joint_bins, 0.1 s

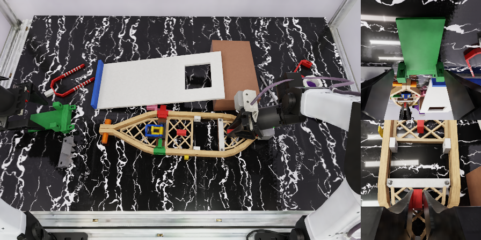R joints 1 106 55 -35 -62 -86, 298 -165 37, 2 88 -48, 100 -2 0, 13. L joints 21 112 80 -60 10 -74, 339 375 55, 4 -16 -99, 99 10 3, 75. Camera -10 -11 724, 45 -1 -89, 0 -100 1

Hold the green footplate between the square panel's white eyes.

128 128 128 128 128 128 0 128 130 128 130 128 128 223
